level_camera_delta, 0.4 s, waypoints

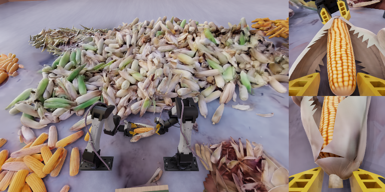R 79 909 374, -76 61 -22, 4 39 92, 32. L -102 912 381, 97 24 -3, -3 1 -100, 47. Camera 943, -2 77 63, 100 3 0

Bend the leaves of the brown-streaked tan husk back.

R500500500500501500468 L508504495496502501499
